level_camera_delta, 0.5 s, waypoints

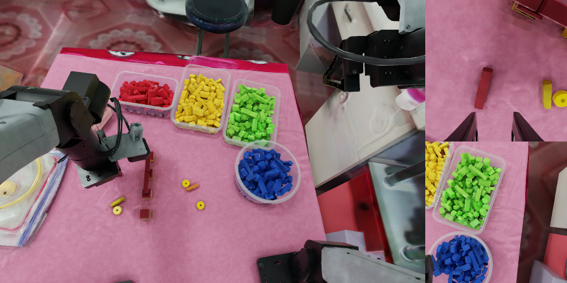R 256 247 253, -6 88 48, 99 0 13, 98. L -190 493 164, -2 100 2, 47 3 -88, 27. Camera 560, 8 89 45, 100 -9 0

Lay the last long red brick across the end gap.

R500500500500500500500 L489513511498530499499
